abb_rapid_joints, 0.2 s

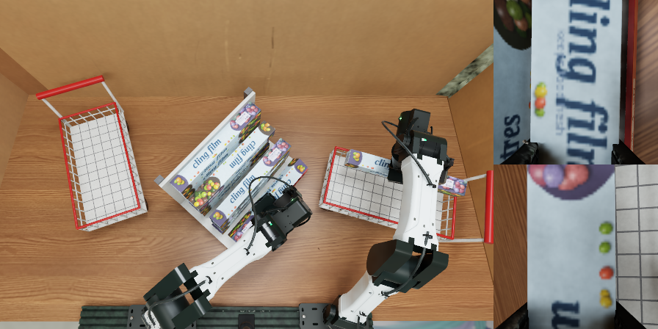R joints -16 120 117 -79 25 91, 392 -445 190, 1 -45 -90, -94 30 -16, 37. L joints -53 114 83 -37 -28 -2, 330 -67 94, 58 1 -82, -59 -68 -43, 37. Camera 151 2 988, 32 0 -95, -1 -100 0
T_ROB_R: MoveAbsJ [-16.1,120.3,117.4,-78.9,25.2,90.8], vmax, fine, tool0;
T_ROB_R: g_MoveTo 36.7;
T_ROB_L: MoveAbsJ [-53.1,113.6,82.6,-36.6,-27.7,-1.7], vmax, fine, tool0;
T_ROB_L: g_MoveTo 36.8;

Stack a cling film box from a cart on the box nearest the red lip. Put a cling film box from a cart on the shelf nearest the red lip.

T_ROB_R: g_MoveTo 0.0;
T_ROB_L: MoveAbsJ [-51.5,114.6,78.1,-31.6,-27.6,0.4], vmax, fine, tool0;
T_ROB_L: g_MoveTo 0.0;
